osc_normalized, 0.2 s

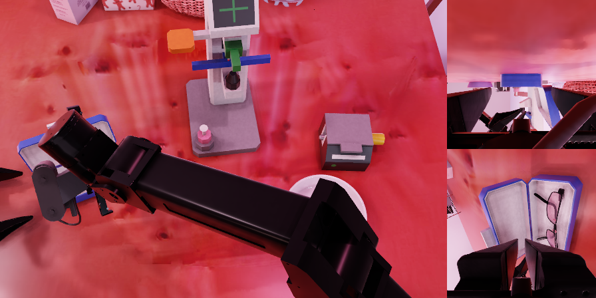R 327 243 87, 48 53 -70, -72 -21 -66, 9. L 278 354 29, 38 -83 -42, 91 42 1, 87. Camera 0 0 711, 48 1 -88, 2 -100 0

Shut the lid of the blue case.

[0.043, 0.004, 0.023, 0.070, 0.053, 0.023, -0.12, 0.000, 0.003, 0.002, 0.000, 0.000, 0.000, -1.00]
